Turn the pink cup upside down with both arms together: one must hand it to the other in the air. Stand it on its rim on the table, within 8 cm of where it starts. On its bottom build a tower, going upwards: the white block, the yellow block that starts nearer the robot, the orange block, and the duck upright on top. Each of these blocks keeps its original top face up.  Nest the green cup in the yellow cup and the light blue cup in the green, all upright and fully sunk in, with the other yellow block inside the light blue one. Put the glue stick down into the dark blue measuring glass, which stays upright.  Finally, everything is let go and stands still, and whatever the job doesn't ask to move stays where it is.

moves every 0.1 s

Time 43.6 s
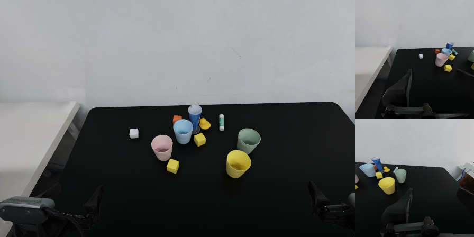C549 R589608290512538592599487492101 L439606289509535593600498491101

R494490507493497501500
R489480515486494503500
R485474526483492503500
R483473534483492503500
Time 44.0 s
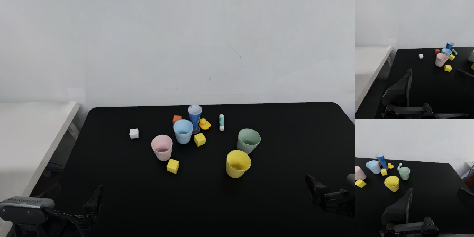C549 R586603295505553585600490501101 L439606289509535593600498491101

R487482528488494502500
R487488530489495502500
R487494533488495501500
R486495536488495500500
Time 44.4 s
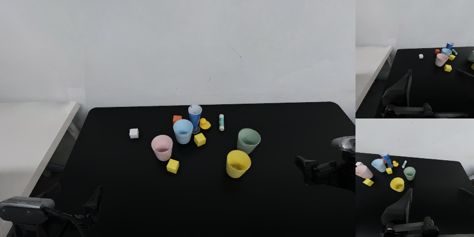C549 R581599305498564576599493509101 L439606289509535593600498491101

R484501537488495501500
R483507537487495501500
R482511538487495500500
R486508527491496500500
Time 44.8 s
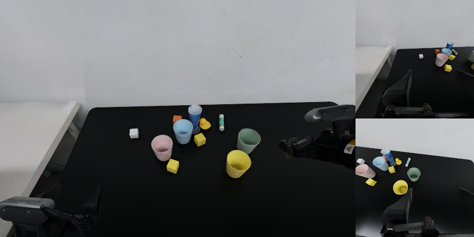C549 R575601317493575566599496515101 L439606289509535593600498491101

R486512525491496500500
R485517526490496500500
R481521531489496500500
R486515522492497500500
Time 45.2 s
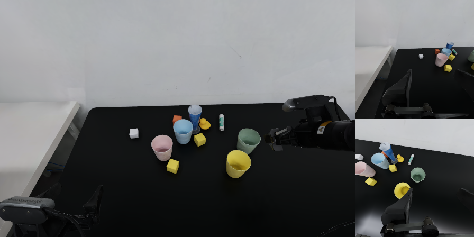C549 R570607326491582557598497519101 L439606289509535593600498491101

R486518521493497500500
R485523522492497500500
R483527524491497499500
R487520519494497499500
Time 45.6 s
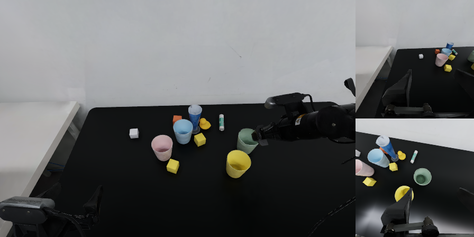C549 R566614333489587549597499523101 L439606289509535593600498491101

R490518516495498500500
R492517513496499500500
R492516512497499500500
R493514511
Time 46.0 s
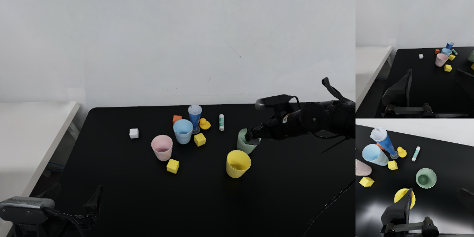C549 R563620336489589544597500524101 L439606289509535593600498491101

R494510511499499500500
R495508511
R495506510
R495506509
